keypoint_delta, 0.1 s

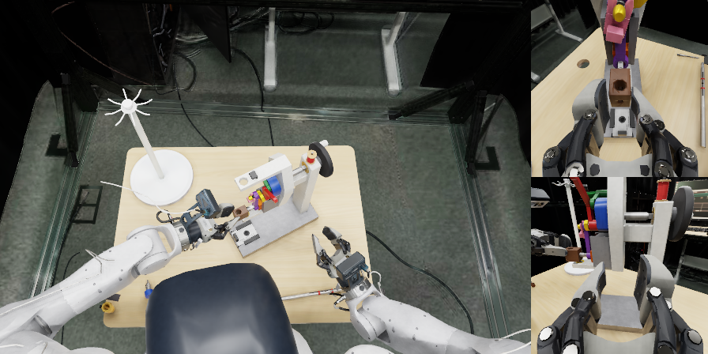R 161 994 336, -54 -28 79, 82 0 57, 33. L -58 1032 400, 84 26 48, 49 0 -87, 24. Camera 1255, 2 90 44, 100 -2 0

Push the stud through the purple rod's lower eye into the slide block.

R500500500496500497504500503 L502500501488500521511500479
